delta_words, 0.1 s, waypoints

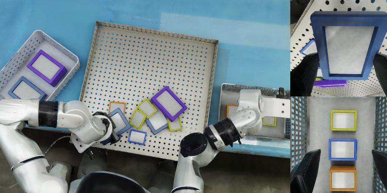R 331 891 126, 44 90 -2, -9 2 -100, 67. L -102 899 85, 19 97 14, -55 -1 84, 65. Camera 966, 0 98 19, 100 0 0

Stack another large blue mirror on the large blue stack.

R left 3 up 6 away 11 tipnear 1 ccw 6 tipright 3 close 1 L left 5 up 1 away 5 ccw 3 close 15
